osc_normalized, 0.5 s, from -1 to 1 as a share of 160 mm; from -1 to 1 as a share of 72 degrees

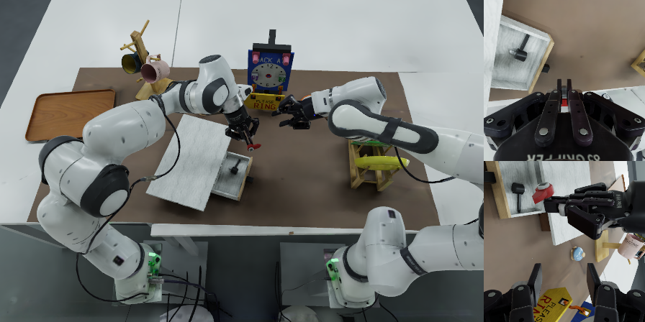R 434 -117 267, 13 76 -64, 32 57 75, 48. L 386 -17 186, -31 -35 -88, 21 -93 30, 9. Camera -168 -4 1145, 44 1 -90, 2 -100 0

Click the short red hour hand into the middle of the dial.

[0.000, 0.000, 0.002, 0.001, 0.000, 0.001, -0.09, 0.149, -0.092, 0.127, 0.011, 0.230, 0.354, 1.00]
